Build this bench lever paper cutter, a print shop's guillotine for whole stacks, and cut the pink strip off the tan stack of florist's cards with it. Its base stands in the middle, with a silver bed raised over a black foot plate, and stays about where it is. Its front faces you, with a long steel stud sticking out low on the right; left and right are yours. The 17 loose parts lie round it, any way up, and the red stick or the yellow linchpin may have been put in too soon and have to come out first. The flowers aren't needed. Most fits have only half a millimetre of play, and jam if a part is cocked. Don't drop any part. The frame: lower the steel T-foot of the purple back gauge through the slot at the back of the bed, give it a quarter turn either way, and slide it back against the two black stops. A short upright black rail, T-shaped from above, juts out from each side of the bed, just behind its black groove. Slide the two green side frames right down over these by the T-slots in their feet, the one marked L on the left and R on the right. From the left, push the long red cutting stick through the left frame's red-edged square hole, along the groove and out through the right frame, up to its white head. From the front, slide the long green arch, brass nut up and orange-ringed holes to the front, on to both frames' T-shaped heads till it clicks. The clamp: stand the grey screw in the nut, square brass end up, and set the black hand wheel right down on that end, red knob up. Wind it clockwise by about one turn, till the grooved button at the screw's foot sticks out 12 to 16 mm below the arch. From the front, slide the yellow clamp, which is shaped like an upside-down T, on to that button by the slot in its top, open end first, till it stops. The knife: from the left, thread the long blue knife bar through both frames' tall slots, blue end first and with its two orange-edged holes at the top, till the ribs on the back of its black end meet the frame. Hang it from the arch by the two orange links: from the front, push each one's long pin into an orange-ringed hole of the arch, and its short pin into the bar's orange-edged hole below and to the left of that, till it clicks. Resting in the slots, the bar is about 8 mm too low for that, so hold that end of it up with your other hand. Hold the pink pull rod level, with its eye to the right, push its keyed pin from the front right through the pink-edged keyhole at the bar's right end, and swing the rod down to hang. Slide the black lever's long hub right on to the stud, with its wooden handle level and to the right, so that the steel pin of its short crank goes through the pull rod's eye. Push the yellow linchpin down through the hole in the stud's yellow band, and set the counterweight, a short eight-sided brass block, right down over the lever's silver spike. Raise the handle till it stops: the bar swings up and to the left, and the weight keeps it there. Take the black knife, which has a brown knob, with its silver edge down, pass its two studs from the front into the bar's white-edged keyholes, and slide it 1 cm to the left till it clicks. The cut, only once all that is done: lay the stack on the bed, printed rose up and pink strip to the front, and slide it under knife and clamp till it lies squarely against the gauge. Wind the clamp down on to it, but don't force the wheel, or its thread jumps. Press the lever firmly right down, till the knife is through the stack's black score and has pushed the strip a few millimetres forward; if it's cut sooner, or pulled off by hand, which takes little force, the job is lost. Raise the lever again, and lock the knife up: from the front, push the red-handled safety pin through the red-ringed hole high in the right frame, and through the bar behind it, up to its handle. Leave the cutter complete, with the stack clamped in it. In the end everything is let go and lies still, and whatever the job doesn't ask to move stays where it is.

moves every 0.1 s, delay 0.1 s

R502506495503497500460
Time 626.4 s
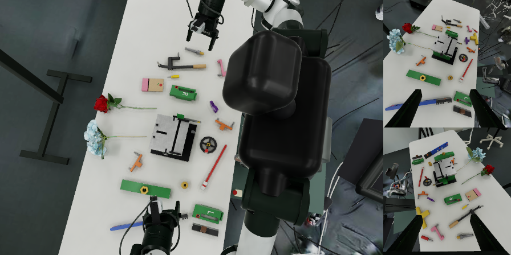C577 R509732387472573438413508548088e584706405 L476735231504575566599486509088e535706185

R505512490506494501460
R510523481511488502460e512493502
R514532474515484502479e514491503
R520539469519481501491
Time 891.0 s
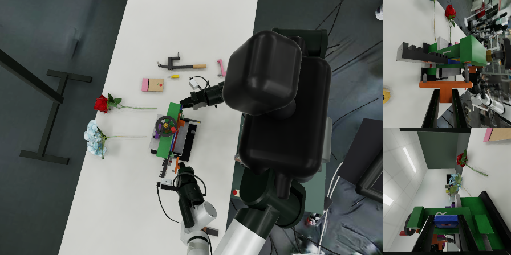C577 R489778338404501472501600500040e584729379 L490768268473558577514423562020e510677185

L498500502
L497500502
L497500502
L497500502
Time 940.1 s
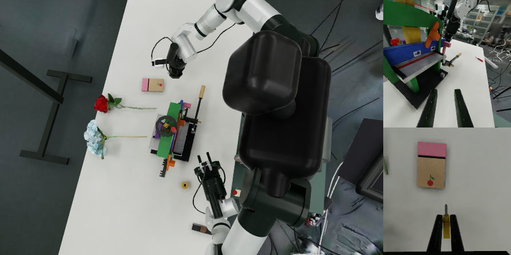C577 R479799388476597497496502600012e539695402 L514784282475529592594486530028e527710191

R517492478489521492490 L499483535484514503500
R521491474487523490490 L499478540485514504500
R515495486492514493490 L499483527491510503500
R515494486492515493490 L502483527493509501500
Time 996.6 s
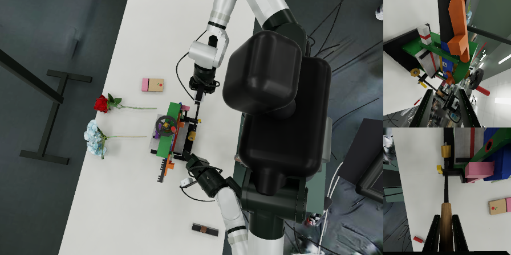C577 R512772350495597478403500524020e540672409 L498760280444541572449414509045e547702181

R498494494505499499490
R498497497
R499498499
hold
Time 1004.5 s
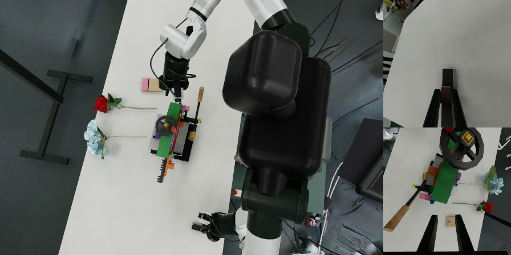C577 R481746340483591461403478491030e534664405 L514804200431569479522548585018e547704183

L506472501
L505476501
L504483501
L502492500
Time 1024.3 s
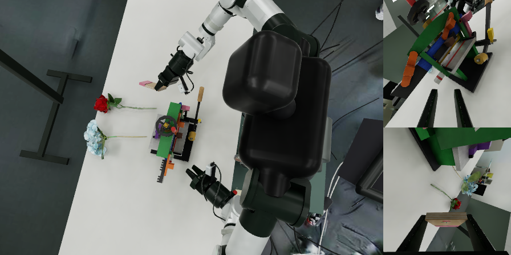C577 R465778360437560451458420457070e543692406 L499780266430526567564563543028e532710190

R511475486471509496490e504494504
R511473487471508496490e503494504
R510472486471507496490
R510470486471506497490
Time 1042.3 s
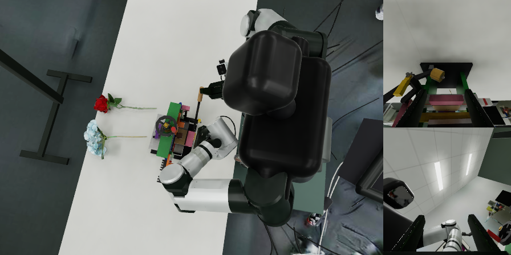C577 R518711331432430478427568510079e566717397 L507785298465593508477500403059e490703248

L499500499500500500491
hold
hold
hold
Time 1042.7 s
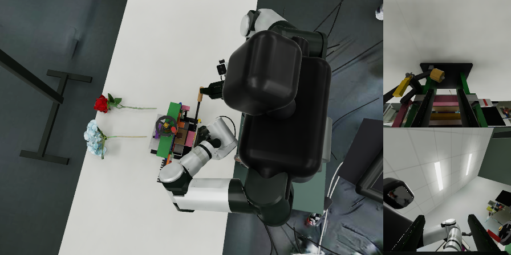C577 R518711331432430478427568510079e566717397 L506785298465593509477500403041e490702249

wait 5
L497500501500500501500
L494500502
L491500502500500502500
L489500502500500503500
L489500503
L492500502
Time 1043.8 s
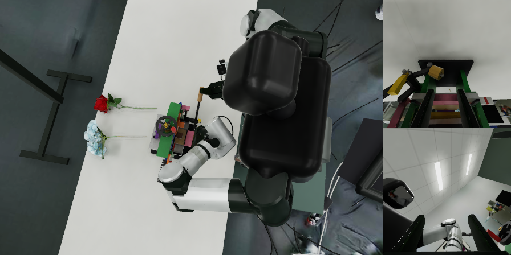C577 R518711331432430478427568510079e566717397 L503785299463592509477500403041e489702249

L492500502501500502500
L490500503501500503500
L489500503500500503500
L492500502
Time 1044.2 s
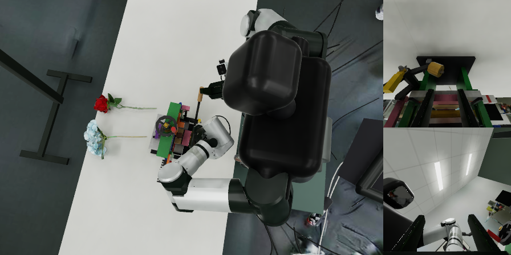C577 R518711331432430478427568510079e566717397 L500785300460591509477500403041e489701249

L493500502501500502500
L492500503
L489500502501500502500
L492499502
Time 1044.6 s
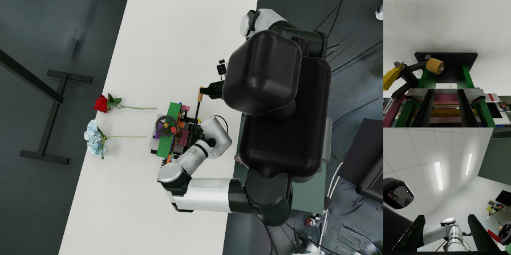C577 R518711331432430478427568510079e566717397 L497785300458590510477500403041e489701249

L497499501
L500500500
L500498501
L500497500
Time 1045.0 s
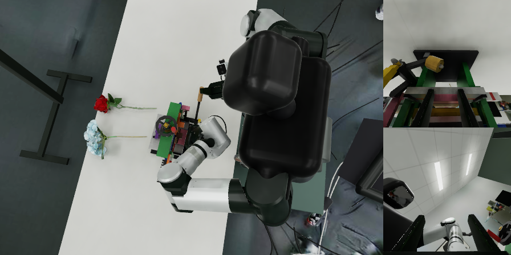C577 R518711331432430478427568510079e566717397 L496785301458590510477500403041e488700249

L500498500
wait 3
L498499501
L498499502
L497499501
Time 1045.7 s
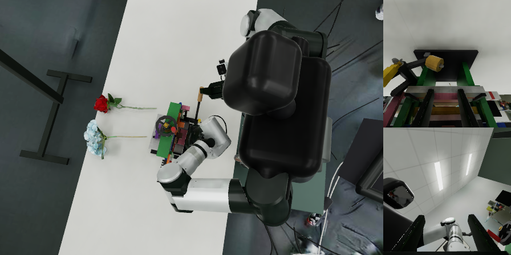C577 R518711331432430478427568510079e566717397 L496785301458590510477500403041e488700248

L497500501
L497500501
L497500501
L496499501
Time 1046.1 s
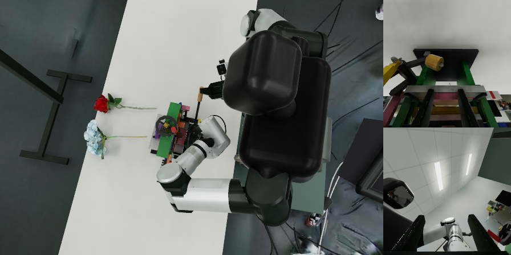C577 R518711331432430478427568510079e566717397 L495785301458590510477500403041e488700248

L496499501
L496500501
L497500501
L497500501
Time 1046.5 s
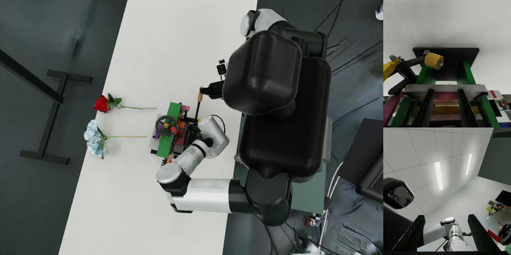C577 R518711331432430478427568510079e566717397 L494785301458590510477500403041e488699248

L497500501
L496500501
L496499501
L497499501
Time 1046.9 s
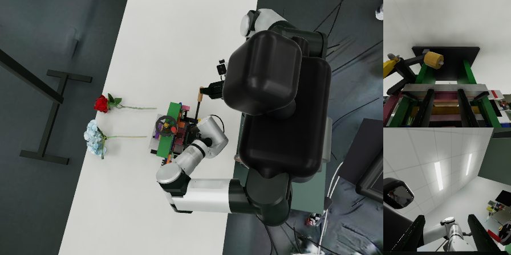C577 R518711331432430478427568510079e566717397 L493785301458590510477500403041e488699248

L497500501
L497500501
L496500501
L496499501
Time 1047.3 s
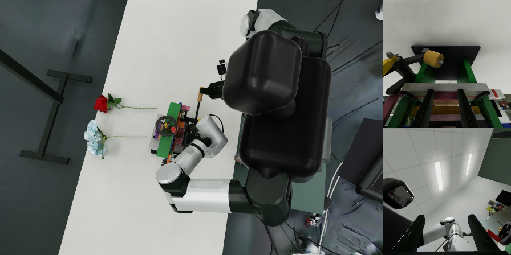C577 R518711331432430478427568510079e566717397 L492785301458590510477500403041e487699248

L497499501
L497499501
L497499501
L497499501
L497499501
L497499501
L497499501
L497499501
L500500500
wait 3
L503492499
L507484498
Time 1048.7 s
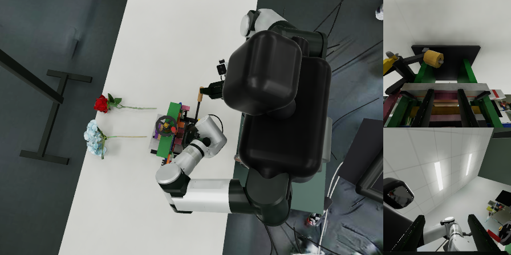C577 R518711331432430478427568510079e566717397 L492784301458590510477500403041e487698248

L513471497503496495500
L517461495506492490500
L514454495510487485500
L513453495512484482500e488461468
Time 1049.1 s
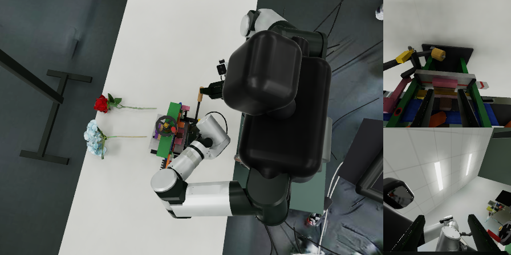C577 R518711331432430478427568510079e566717397 L497772299466593512486507401041e484692242

L511452495514482481500e491457464
L511452495514482481500
L510454494514482481500
L509454495514482481500
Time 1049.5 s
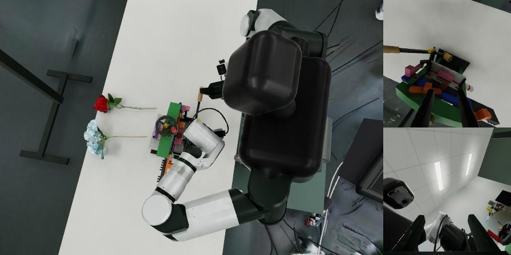C577 R518711331432430478427568510079e566717397 L502752297488596524517526405041e482677226

L505461494513481480500
L501467495513481480500
L495475495513481480500
L490480496513481481500
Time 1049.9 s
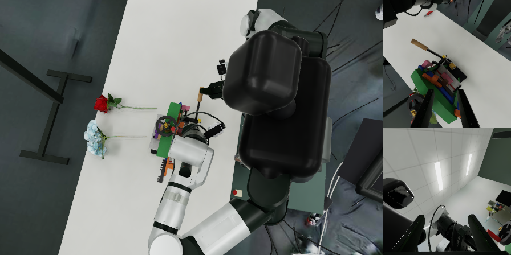C577 R518711331432430478427568510079e566717397 L503737295507591542550533420041e489668208

L484488496513480481500
L482492497513481480500
L478497497512481479500
L475499498512480479500
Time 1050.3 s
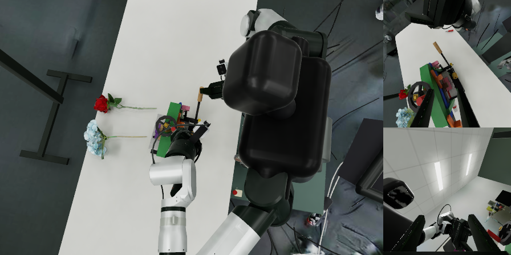C577 R518711331432430478427568510079e566717397 L497731294518577562578527443041e497666195

L475501498512480480500
L476502497512481481500
L480502498510484483500
L483502498508487486500
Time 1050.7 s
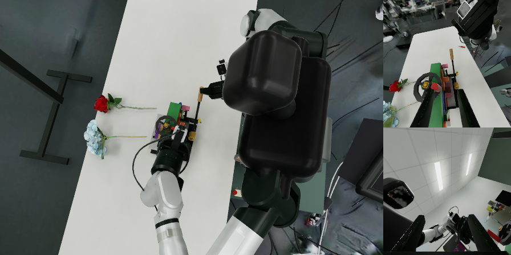C577 R518711331432430478427568510079e566717397 L487730294518559579595511470041e502670191

L490501500506491490500
L494502500504494493500
L498502501502497496500
hold
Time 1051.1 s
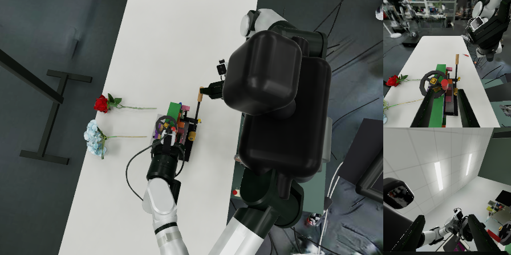C577 R518711331432430478427568510079e566717397 L482730293515551585598501482041e503674189

L502501501
L502501501
L502501501
L502501501
L502501501
L502501500
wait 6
L500505506
L500509512501500501500
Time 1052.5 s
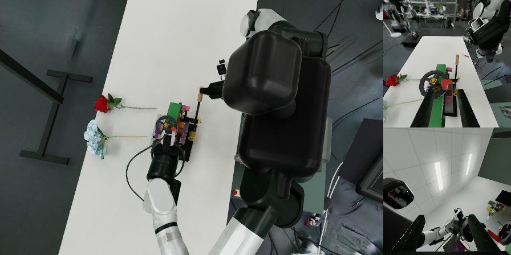C577 R518711331432430478427568510079e566717397 L483731294515550585598500483041e503675190

L501511516
L502511517
L502508514
L501505511
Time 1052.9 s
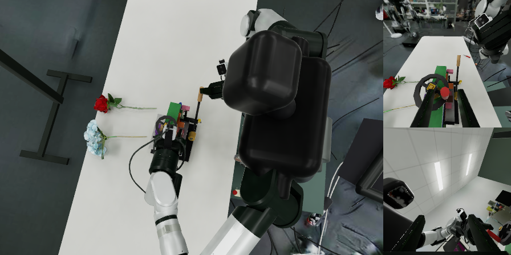C577 R518711331432430478427568510079e566717397 L483735300515550586599500483041e501679193

L500502505
hold
L499500500500501500494
L499500500500501500494
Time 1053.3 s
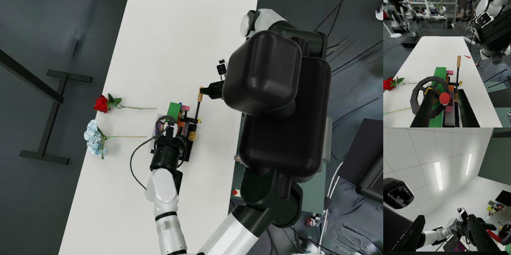C577 R518711331432430478427568510079e566717397 L484736302515550585598500482040e499680195

L499499501500500500488
L500499501500500501488
L500500501500500501488
L500500500500500500488
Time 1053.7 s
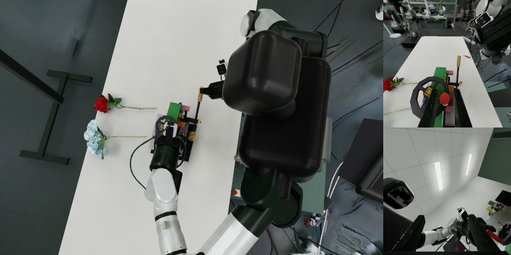C577 R518711331432430478427568510079e566717397 L484736302515550585598500482025e499680195

L499500500500500500488
L499500500500500500490
L499500500500500500491
L500500500500500500494
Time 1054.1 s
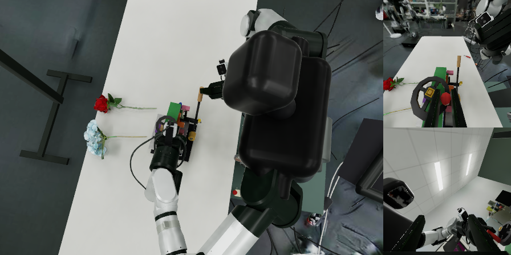C577 R518711331432430478427568510079e566717397 L484736302515550585598500483017e499680195

L500500500500500500494
L500500500500500500504
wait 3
L498500498
L496500495
